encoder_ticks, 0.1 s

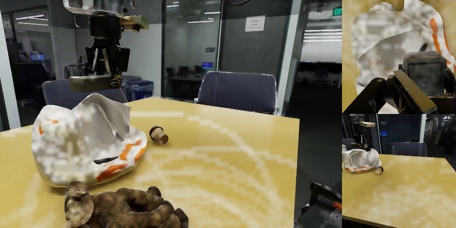R joints 14 24 23 -87 -9 111 -74, 575 374 203, 1 1 -100, -92 -39 -1, 49. Camera 21 543 275, 80 -54 -26, -55 -83 3
2213,2324,2306,1063,1944,3315,1205,49

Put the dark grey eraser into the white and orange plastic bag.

2219,2361,2303,1105,1934,3295,1188,9
